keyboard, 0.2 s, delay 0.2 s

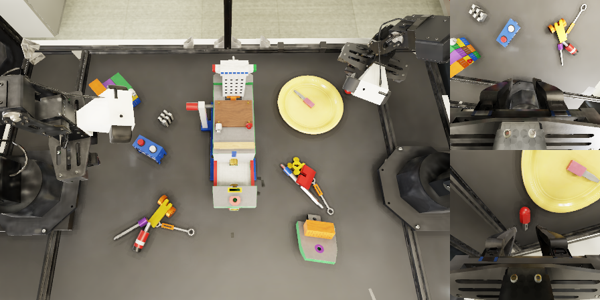R 343 619 407, 5 98 17, -92 -3 40, 40. L -255 501 163, 1 100 0, 20 0 -98, 39. Camera 684, -1 95 32, 100 1 0

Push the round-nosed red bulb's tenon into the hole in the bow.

R> d1 f19 s4 l1 L> x1
